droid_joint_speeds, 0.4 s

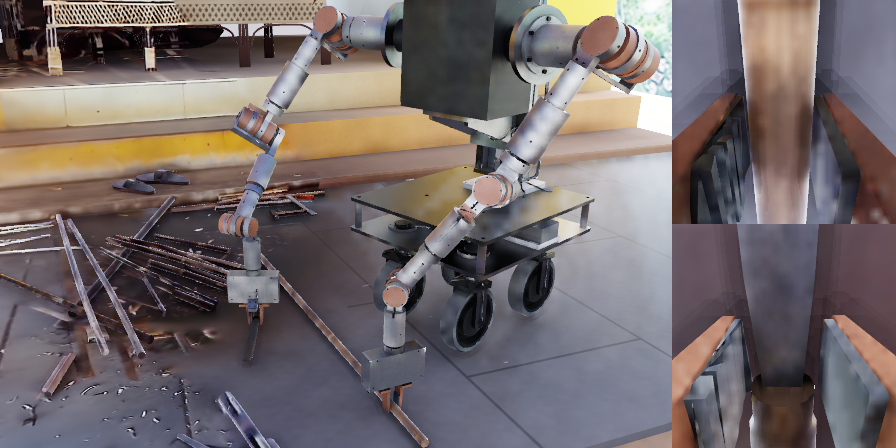R joints -62 71 37 -37 48 50 -23, 517 -355 40, -1 -1 -100, 74 -67 0, 25. L joints -115 -108 148 -8 -21 37 53, 494 175 20, 0 0 -100, -95 30 0, 21. Torso joints 102. Base. Camera 1454 1064 947, -62 -71 -34, -75 66 0

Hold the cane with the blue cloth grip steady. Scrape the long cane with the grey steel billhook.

[0.00, 0.05, 0.04, 0.13, 0.01, -0.06, -0.09, 1.00, 0.00, 0.00, 0.00, 0.00, 0.00, 0.00, 0.00, 1.00, 0.000, 0.000, 0.000, 0.000]
